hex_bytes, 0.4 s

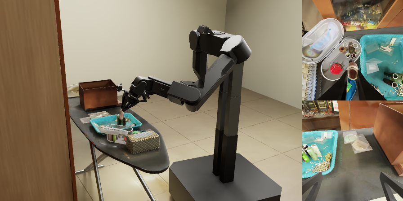R -113 716 2008, -88 36 -30, -32 2 95, 99. L -150 654 1660, -55 81 -20, -39 -4 92, 16. Camera 823, 0 34 94, 100 0 0

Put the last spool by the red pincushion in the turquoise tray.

8008008008008008000266B3A3B77D6F37FC9B6E35
